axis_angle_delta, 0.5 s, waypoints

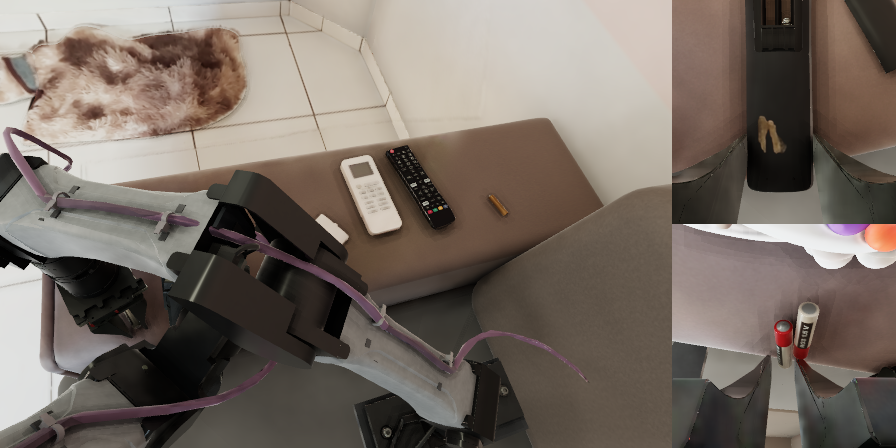R 222 143 12, -10 -5 -99, 34 -94 1, 17. L 222 33 19, 72 -17 -68, -22 -98 1, 46. Camera 55 1 586, 38 -26 -89, -29 -95 16

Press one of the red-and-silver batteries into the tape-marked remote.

right position: 0.7 0.1 0.1; rotation: 0.98 0.17 -0.01 1.0; gripper: 1.7
left position: -0.1 0.1 -0.2; rotation: 0.82 -0.12 -0.56 0.3; gripper: 0.0
